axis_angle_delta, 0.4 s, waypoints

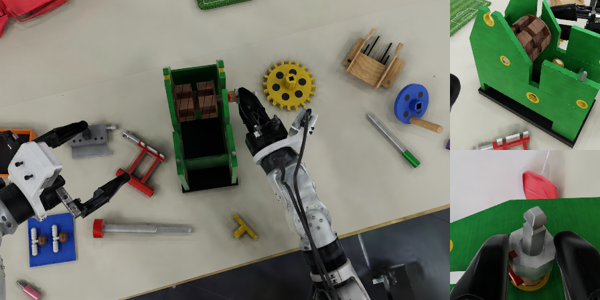R 403 -69 120, 98 19 -4, -4 0 -100, 25. L 341 151 228, 39 -86 -32, -91 -41 0, 81. Camera 149 32 835, 24 -7 -97, -27 -96 0

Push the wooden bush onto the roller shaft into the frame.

right position: -0.2 0.3 0.2; rotation: -0.12 -0.99 0.06 5.9; gripper: 0.0
left rotation: 0.17 -0.93 0.33 0.1; gripper: 8.2
